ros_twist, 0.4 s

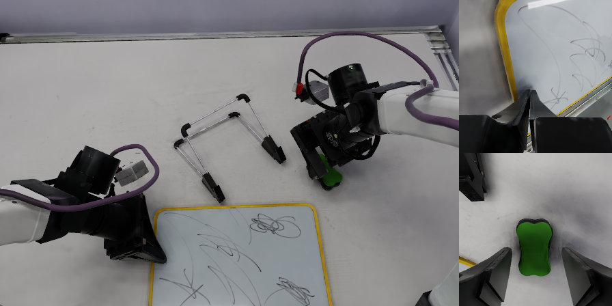R 334 -201 30, 36 21 -91, 51 -86 0, 58. L 168 115 18, 14 -57 -81, 0 -82 58, 0. Camera -115 -2 715, 58 -1 -82, -3 -100 -1

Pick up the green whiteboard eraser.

right_twist: {linear: {x: 0.001, y: -0.002, z: 0.002}, angular: {x: 0.00, y: 0.00, z: 0.00}}
right_gripper: {position: 0.058}
left_twist: {linear: {x: 0.000, y: -0.001, z: -0.005}, angular: {x: -0.02, y: 0.00, z: 0.02}}
left_gripper: {position: 0.000}
